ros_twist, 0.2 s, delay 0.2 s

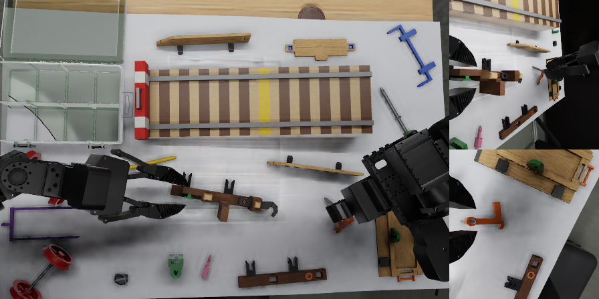R 239 -265 50, -23 2 -97, -42 90 12, 27. L 266 14 71, -15 -85 -50, -98 18 -1, 28. Camera 295 -1 699, 7 -10 -99, -1 -100 9

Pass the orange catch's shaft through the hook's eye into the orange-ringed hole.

right_twist: {linear: {x: -0.004, y: 0.001, z: -0.006}, angular: {x: -0.01, y: 0.00, z: 0.01}}
right_gripper: {position: 0.000}
left_twist: {linear: {x: 0.000, y: 0.000, z: 0.000}, angular: {x: 0.00, y: 0.00, z: 0.00}}
left_gripper: {position: 0.028}
